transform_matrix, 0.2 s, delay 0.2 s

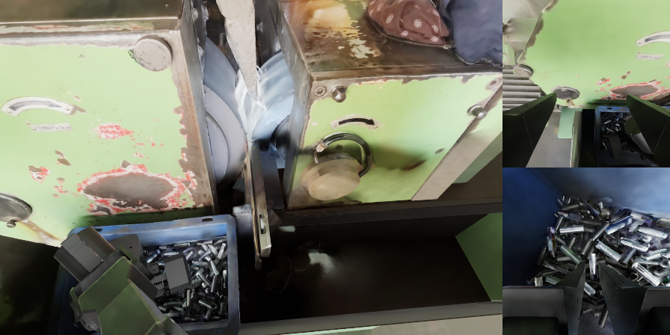R 336 105 74, 30 23 -92, 30 -94 -14, 16. L 354 250 411, 78 -1 -63, -1 -100 1, 86. Camera 179 -101 640, 60 -5 -80, -8 -100 0
right matrix: 0.904 0.301 0.304 0.336 0.236 -0.944 0.233 0.105 0.357 -0.139 -0.924 0.074; gripper: 0.016
left matrix: 0.625 -0.008 0.780 0.354 0.000 -1.000 -0.010 0.250 0.781 0.006 -0.625 0.411; gripper: 0.086

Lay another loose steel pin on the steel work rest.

right matrix: 0.904 0.304 0.302 0.335 0.239 -0.943 0.232 0.105 0.355 -0.138 -0.925 0.065; gripper: 0.015
left matrix: 0.624 -0.008 0.781 0.354 0.000 -1.000 -0.010 0.250 0.781 0.006 -0.624 0.411
